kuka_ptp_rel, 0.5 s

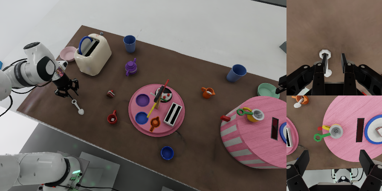R joints 5 -5 -5 -91 1 88 7, 532 -380 387, 4 3 -100, -9 -100 -3, 88. L joints 21 -9 -2 -144 -11 123 -32, 373 525 38, -14 -23 -96, 88 -48 -1, 32. Camera 151 -4 859, 40 16 -90, 36 -93 -1

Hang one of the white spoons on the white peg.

L: PTP_REL {A1 -0.33, A2 -3.46, A3 -0.06, A4 -3.50, A5 -0.23, A6 0.13, A7 -0.20}
L: GRIP(32.3)
